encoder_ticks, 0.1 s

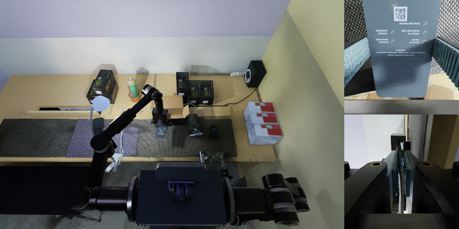R joints -97 45 -81 84 -94 54, 296 -302 34, 100 5 0, 0 0 -100, 6. L joints -1 93 -37 89 -91 -29, 509 114 146, 0 0 -100, 19 98 0, 73. Camera -106 18 1300, 53 2 -85, 1 -100 -2
944,2562,1131,3001,976,2661,6,2032,3103,1624,3061,1011,1721,73

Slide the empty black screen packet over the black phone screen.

949,2540,1091,3001,983,2643,5,2032,3103,1624,3061,1011,1721,69
